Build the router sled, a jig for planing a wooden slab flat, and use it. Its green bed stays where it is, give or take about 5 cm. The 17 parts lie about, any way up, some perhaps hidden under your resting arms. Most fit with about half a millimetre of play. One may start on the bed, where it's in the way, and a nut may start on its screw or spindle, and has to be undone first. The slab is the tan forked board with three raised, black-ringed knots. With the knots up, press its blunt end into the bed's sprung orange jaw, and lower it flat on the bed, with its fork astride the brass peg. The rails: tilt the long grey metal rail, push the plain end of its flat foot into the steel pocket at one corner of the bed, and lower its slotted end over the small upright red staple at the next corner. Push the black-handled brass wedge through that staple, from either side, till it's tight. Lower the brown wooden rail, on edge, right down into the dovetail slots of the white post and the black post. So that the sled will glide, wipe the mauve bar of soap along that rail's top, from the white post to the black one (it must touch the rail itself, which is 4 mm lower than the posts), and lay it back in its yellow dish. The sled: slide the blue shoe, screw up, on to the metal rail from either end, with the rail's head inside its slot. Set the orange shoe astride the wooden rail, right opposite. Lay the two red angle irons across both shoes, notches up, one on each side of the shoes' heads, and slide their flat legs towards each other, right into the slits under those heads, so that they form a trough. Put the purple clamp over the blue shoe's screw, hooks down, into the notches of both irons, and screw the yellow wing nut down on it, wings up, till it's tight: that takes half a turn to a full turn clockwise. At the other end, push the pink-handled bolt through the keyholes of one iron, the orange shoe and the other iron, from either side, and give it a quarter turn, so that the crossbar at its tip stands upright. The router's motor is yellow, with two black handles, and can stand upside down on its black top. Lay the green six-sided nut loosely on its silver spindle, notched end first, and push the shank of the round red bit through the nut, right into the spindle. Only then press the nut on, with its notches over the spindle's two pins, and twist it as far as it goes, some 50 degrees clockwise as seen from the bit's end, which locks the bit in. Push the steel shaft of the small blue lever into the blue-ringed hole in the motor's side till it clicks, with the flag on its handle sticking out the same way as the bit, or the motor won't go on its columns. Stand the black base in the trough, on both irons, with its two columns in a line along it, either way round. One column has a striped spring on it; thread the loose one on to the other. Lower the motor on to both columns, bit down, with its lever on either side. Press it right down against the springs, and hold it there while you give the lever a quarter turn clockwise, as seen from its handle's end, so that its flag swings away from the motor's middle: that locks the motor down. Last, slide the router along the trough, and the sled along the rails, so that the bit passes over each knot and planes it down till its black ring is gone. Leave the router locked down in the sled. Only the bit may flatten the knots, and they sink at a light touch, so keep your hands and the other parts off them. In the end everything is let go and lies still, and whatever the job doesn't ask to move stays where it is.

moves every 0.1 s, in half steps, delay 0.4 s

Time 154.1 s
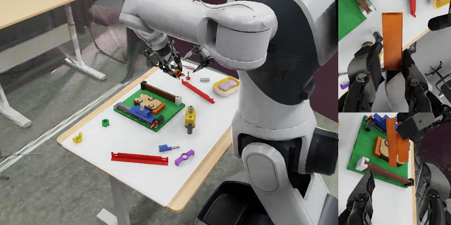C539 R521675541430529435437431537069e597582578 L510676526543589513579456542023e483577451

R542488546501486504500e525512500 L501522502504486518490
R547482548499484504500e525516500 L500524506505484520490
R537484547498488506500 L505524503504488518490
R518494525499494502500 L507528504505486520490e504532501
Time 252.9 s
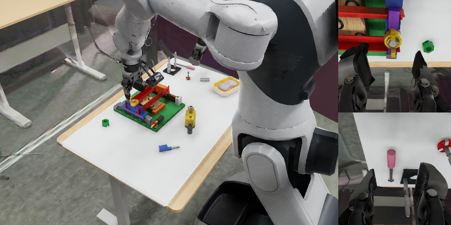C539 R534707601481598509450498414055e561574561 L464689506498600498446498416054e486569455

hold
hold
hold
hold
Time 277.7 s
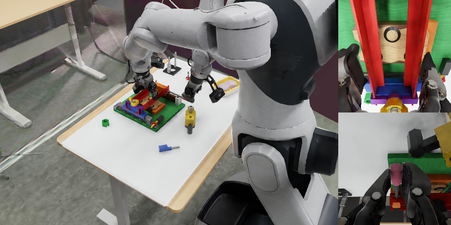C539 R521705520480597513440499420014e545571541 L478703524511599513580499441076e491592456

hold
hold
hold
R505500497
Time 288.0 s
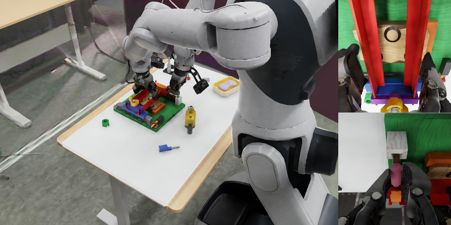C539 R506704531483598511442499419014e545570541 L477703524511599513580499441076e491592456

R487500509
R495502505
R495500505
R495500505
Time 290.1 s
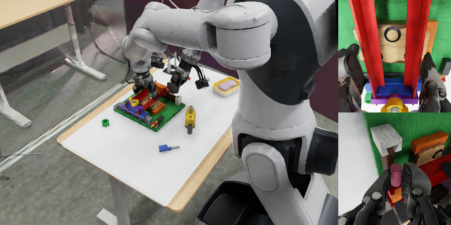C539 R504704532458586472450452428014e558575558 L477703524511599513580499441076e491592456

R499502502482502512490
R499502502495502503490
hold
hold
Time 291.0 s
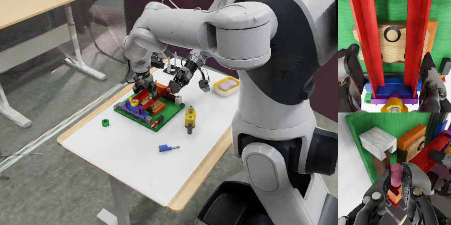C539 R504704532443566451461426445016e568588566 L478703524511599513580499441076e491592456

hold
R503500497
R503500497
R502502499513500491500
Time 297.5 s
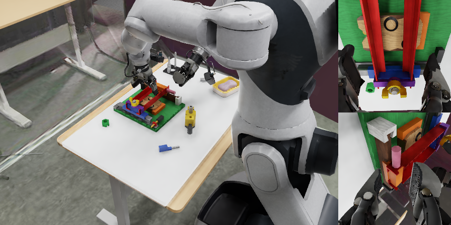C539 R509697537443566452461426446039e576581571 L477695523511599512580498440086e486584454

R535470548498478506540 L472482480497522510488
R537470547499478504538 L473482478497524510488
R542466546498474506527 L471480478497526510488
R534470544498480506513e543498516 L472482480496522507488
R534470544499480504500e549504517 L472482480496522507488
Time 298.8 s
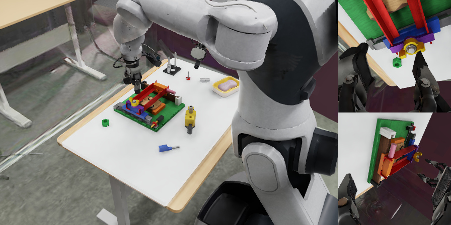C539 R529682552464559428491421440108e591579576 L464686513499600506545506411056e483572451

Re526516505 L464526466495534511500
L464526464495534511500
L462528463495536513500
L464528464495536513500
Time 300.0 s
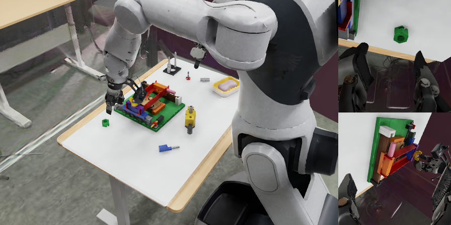C539 R528682552463559428490420440108e598584578 L442699498479597507475502403056e482576450

Re515510500 L494518492499506502500
Re516512500 L494516492498506501500
L494514492
L495514495499504502500
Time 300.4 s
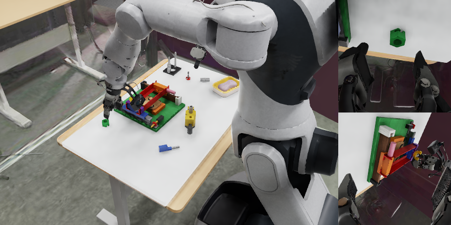C539 R528682552463558428490420440108e599584578 L440704496477597508468500405056e482580450

L496514493499506502500
L495510495
L497504497
hold
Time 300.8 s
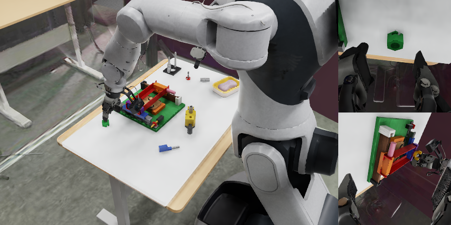C539 R528682552463558428490420440108e600585578 L439707495476597508465499406056e482582450

hold
hold
hold
hold
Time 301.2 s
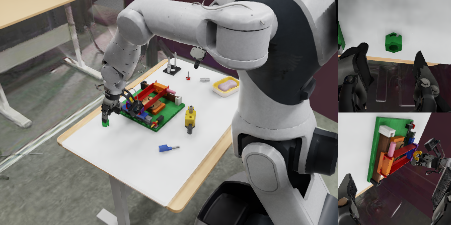C539 R528682552463558428490420440108e600585578 L438708495476597509463499407056e483584450

L491516502
L482526506
L485522502
L489520503
L491520504
L493518502
L496516501
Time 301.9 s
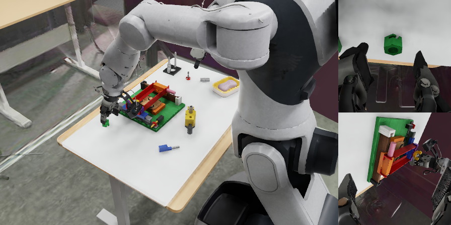C539 R528682552463558428490420440108e600585578 L436711495476597508463499407056e484588450

L496514501
L498514499
L498514501
L496514501
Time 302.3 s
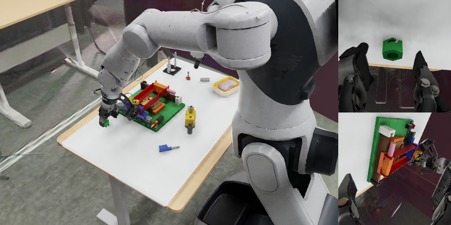C539 R528682552463558428490420440108e600585578 L435714496476597508463499407056e486594450

L496516501
L498510499
L500504500500498500460
L500500500500498500460
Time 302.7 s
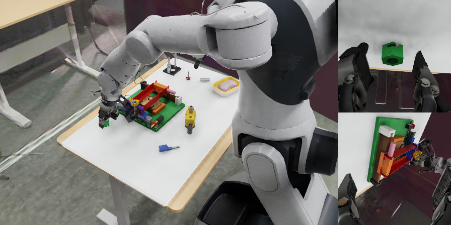C539 R528682552463558428490420440108e600585578 L434717496476597509463499407056e487599450

L500500500500500500460
L500500500500500500471
L502500501500500500471
L502500501500500500471
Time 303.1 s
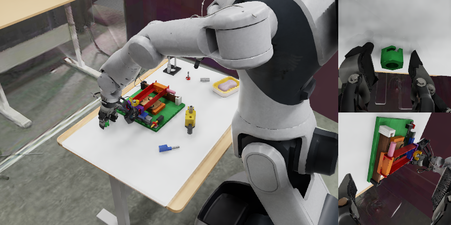C539 R528682552463558428490420440108e600585578 L433719496475597508463499407037e489602449

hold
hold
hold
hold
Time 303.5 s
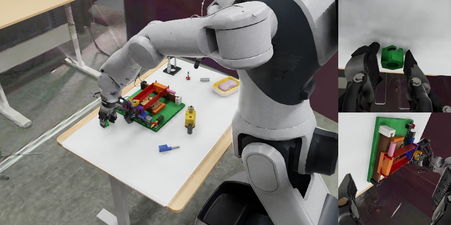C539 R528682552463558428490420440108e600585578 L433718496475597508463499407030e488601449

L502474501
L502446499
L522418502499490502490
L547410502501484502490
L573414507502484499490
L572414502501482498490
L577418506500480500490e487418480
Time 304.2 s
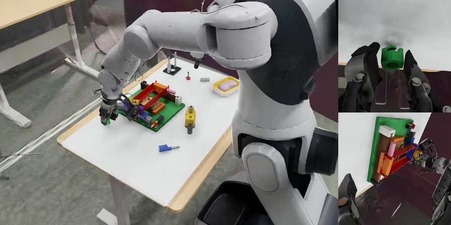C539 R528682552463558428490420440108e600585578 L435713495475597507465498406030e485592450

L579420506502480501490e488430474
L580442509505482497490
L571462506502482499490
L565474503500484500490
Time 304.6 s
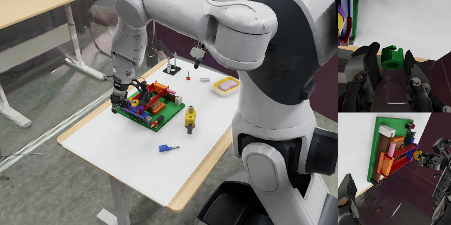C539 R528682552463558428490420440108e600585578 L449696495474596503478497403030e482571450

L569484506500484500490
L573492505500482500490
L572496502500484500490
L571500504502484501490
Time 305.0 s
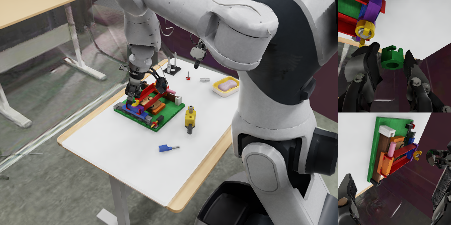C539 R528682552463558428490420440108e600585578 L464686495474596500492498400030e482561448

L571504504502482501490
L574508503501484498490
L576510501501484498490e509526515
L574510501500482500490e507530514
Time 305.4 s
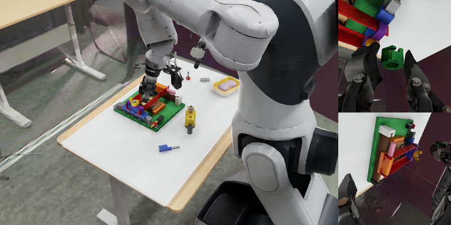C539 R528682552463558428490420440108e600585578 L478685495473596496505498400030e484561451

L579512500499482498490
L576510501501482498490
L574510501501482498490
L570510500501484498490e508538510
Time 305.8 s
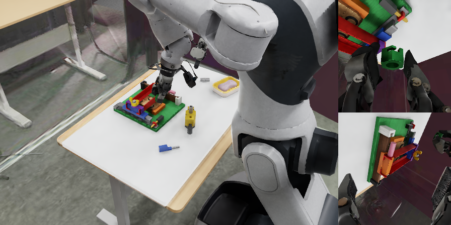C539 R528682552463558428490420440108e600585578 L492686495473596493518498402030e487563455

L545506502500490500490e499536502
L539506502501492498490
L534504503501490498490
L534504503501492498490
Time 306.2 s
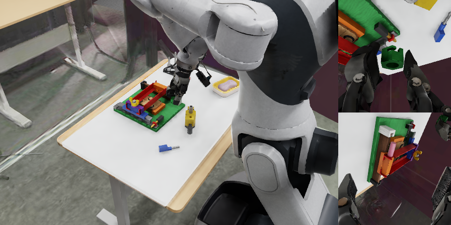C539 R528682552463558428490420440108e600585578 L506688495475596490531498405030e490568459

L526504503500492500490e499530498
L522504504500494500490e495532495
L520504503501494498490
L514502504
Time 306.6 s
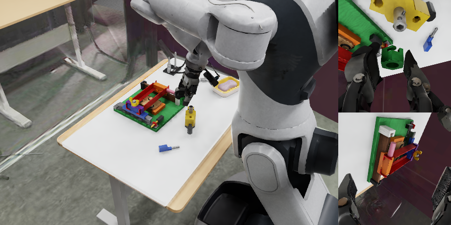C539 R528682552463558428490420440108e600585578 L514689494476596488537498407030e491573460

L514502502502496501490
L516502502502494501490
L516502500e499520498
L510500503e497518495
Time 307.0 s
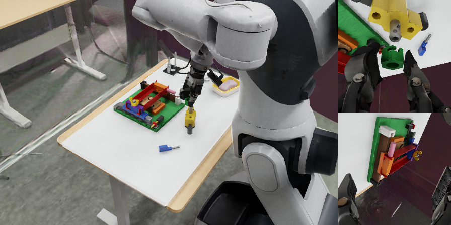C539 R528682552463558428490420440108e600585578 L518689495477596487540498409030e491578460

hold
L497500503
L495500503
L496500501
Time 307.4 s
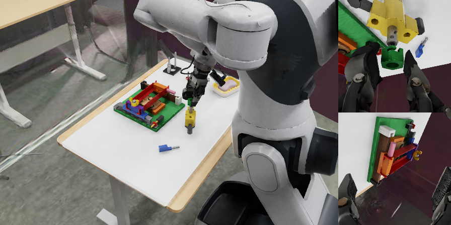C539 R528682552463558428490420440108e600585578 L521690495476596487542498409030e492579460

L498500501
hold
hold
L499506502
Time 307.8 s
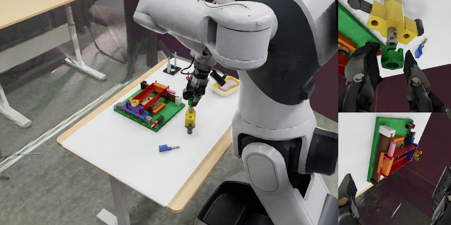C539 R528682552463558428490420440108e600585578 L522690495477596487543498410030e491580460

L499512502500498500490
L500512500
L498506499
hold
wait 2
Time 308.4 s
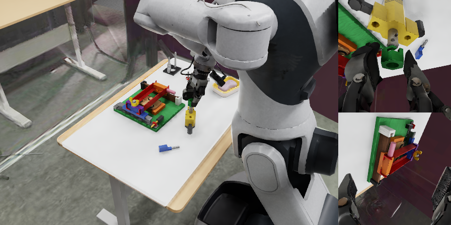C539 R528682552463558428490420440108e600585578 L521691495477596487543498410030e492581460

L498506499
L500510500
L500510500
L500510500
L500510500
L501512498e496518493
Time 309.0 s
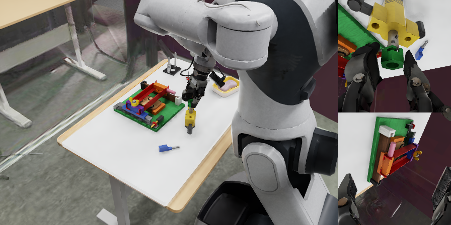C539 R528682552463558428490420440108e600585578 L521692495477596487544498410030e492582460

L501508498e496516493
L502502499
hold
hold
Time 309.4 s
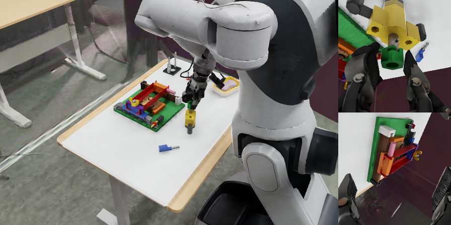C539 R528682552463558428490420440108e600585578 L521694495477596487543498410030e492583460

hold
L500500500501498498526
L500500500501498498526
L500500500500500500522
L502500501500500500506
hold
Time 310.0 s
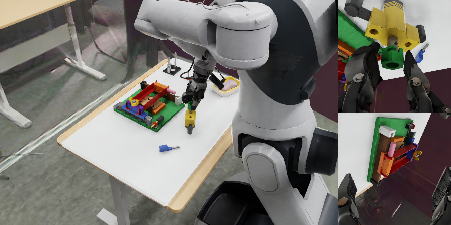C539 R528682552463558428490420440108e600585578 L521694495477596487544498410031e492585459

hold
hold
L508482502
L511462505
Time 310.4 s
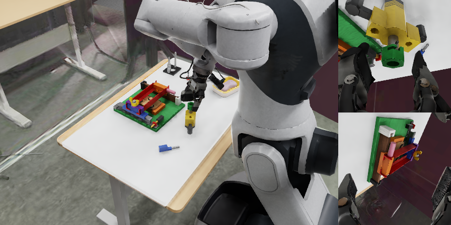C539 R528682552463558428490420440108e600585578 L521694495477597487544498410054e491584459

L512450509
L510448509500502500500
L505468505
L501488504
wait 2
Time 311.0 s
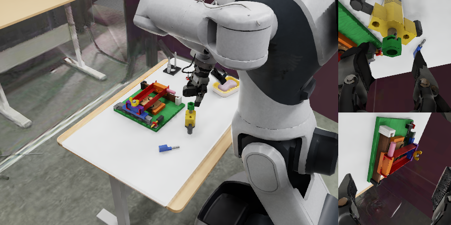C539 R528682552463558428490420440108e600585578 L523687495478596486544498410054e491582459

R499510510511512497460
R497520520521524491460
R499518520523528490460
R499516520523528490477
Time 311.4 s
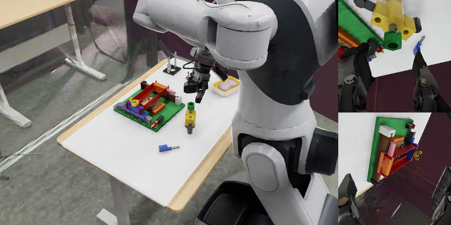C539 R528682552463558428490420440108e601585578 L524685496478597487544498410054e491580460

R499516518523528492489
R497518518523528492500
R500520516523528490500
R500518516523528490500
